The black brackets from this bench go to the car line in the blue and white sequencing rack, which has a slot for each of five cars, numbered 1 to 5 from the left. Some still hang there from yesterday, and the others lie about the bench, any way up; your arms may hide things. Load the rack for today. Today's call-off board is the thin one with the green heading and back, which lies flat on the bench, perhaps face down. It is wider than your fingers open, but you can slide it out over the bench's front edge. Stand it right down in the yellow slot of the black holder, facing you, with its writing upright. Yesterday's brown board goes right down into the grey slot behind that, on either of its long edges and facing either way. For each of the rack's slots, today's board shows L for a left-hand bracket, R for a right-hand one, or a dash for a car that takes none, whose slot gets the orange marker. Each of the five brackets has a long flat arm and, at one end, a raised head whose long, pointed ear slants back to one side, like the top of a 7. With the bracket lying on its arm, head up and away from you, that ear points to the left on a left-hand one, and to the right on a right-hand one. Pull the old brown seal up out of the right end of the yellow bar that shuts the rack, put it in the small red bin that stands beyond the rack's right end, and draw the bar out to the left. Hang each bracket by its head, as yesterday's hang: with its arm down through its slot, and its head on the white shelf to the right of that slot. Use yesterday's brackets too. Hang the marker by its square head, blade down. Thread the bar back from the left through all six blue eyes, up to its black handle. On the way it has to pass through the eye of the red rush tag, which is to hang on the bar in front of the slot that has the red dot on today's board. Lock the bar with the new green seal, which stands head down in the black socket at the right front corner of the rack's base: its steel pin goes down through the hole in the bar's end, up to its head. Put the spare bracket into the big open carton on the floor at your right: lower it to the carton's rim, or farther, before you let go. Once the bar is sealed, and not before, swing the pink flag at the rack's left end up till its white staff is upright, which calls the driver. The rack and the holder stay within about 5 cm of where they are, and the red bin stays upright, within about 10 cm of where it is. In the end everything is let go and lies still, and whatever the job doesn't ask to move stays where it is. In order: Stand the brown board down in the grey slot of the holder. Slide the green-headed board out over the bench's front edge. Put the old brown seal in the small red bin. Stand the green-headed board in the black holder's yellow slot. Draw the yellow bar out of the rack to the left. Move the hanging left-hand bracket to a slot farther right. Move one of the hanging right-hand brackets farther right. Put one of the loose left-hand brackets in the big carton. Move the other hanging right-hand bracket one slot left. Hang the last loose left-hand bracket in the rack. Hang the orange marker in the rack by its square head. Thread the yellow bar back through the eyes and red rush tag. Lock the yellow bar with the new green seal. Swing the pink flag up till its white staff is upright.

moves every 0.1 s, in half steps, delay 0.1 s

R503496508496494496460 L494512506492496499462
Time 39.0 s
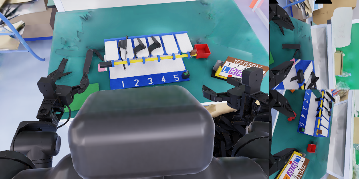C560 R581661352472557577594499534108e586650227 L437662369509524597599503490108e431658222

R505494518492486495460 L489522513484494499462
R508486531487478489460 L491522517476490498467e473508546
R515484537485476487460 L491526517470488496482e472510562
R513478543485474485460 L497522512470488498495
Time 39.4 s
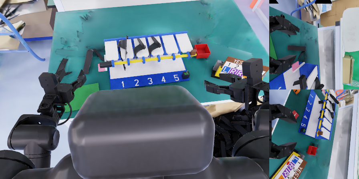C560 R582661355467565569589498545067e598647237 L435669371503539592600500496073e430659228

R515482543481472485466 L499520508468486498500
R517484545481472483479 L505518508468488496500
R521486545483474483491 L501514510470488496500e525506600
R521490543481472483500 L499518510470486496500e531498604
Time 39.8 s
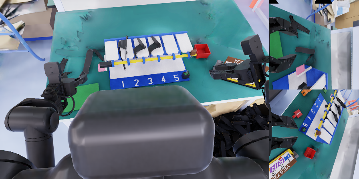C560 R585658363462577552578497562030e617633256 L434676371496561579600499506071e433662245

R523492544481472483500e560390578 L493524509468486496500
R529492546481474481500 L501522508468486494500
R533494546481476481500 L480532501462482499500e438468587
R543492543483476483500 L482528501464484497500e460470581
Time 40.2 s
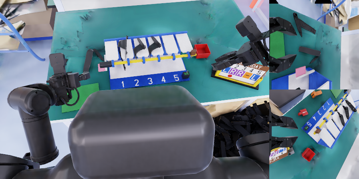C560 R589657371463587532564499577029e628613272 L436680372492575566599499513071e432660260

R553490542483474483500 L482524499466486496500e475474572
R567488535485478485500 L486516501478492498500e477480544
R568486527487480489500 L492508505492498501500
R560488522489482493500
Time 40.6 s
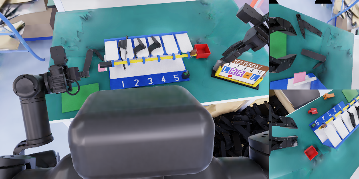C560 R600656378468594513548504588029e627602285 L433683372489585552598500520071e427656270

R560498520490482495500 Le467494492
R561506518490482495500 Le457490489
R551508514492488495500 L500502496
R519520509498494498500e493488515 L504500498
